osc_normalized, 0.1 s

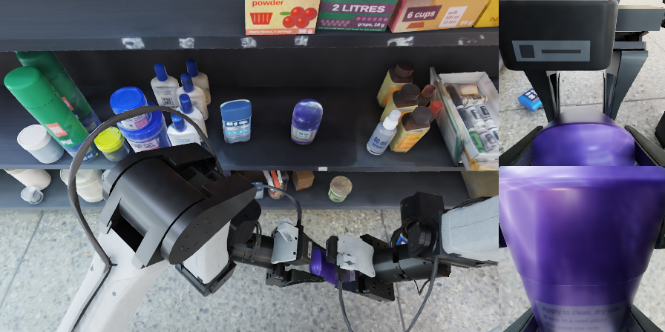R 197 -179 -65, 7 53 -84, 99 -14 -1, 51. L 205 -126 -27, -15 -96 -23, -99 15 1, 51. Camera 54 4 554, 53 0 -85, 0 -100 0

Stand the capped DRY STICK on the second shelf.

[0.020, 0.019, 0.027, 0.022, -0.004, 0.008, 0.82, 0.009, -0.001, -0.015, 0.010, -0.014, 0.002, 0.80]
